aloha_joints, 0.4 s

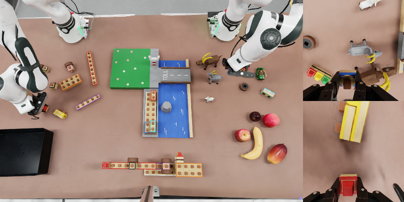R joints 12 27 -21 -127 19 151 -100, 532 -630 15, 0 0 -100, 97 -24 0, 31. L joints -37 -14 23 -144 4 117 -6, 363 441 184, -25 3 -97, -17 -98 2, 31. Camera 855 34 1047, -33 -1 -94, 0 100 -2
[-0.645, -0.237, 0.406, -2.511, 0.066, 2.045, -0.113, 0.34, 0.204, 0.463, -0.375, -2.223, 0.339, 2.638, -1.742, 0.35]

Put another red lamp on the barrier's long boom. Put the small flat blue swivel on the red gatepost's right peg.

[-0.705, -0.071, 0.356, -2.381, -0.029, 2.068, -0.198, 0.00, 0.204, 0.463, -0.375, -2.223, 0.339, 2.638, -1.742, 0.00]
